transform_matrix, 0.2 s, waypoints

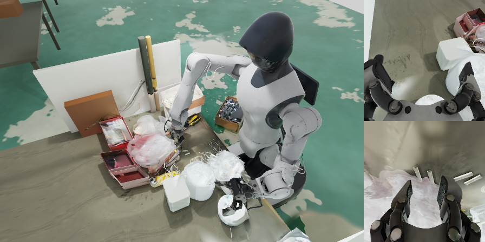R 451 -174 30, 13 9 -99, -58 82 0, 46. L 457 347 294, 92 -25 -30, -26 -97 0, 121. Camera 718 625 1186, -24 -62 -74, -93 38 -2
right matrix: -0.805 -0.578 0.135 0.451 -0.571 0.816 0.092 -0.174 -0.163 -0.003 -0.987 0.030; gripper: 0.046
left matrix: 0.287 -0.262 0.921 0.457 -0.081 -0.965 -0.249 0.347 0.955 -0.003 -0.298 0.294; gripper: 0.121

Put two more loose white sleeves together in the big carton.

right matrix: -0.804 -0.579 0.133 0.452 -0.572 0.815 0.091 -0.173 -0.161 -0.003 -0.987 0.016; gripper: 0.047
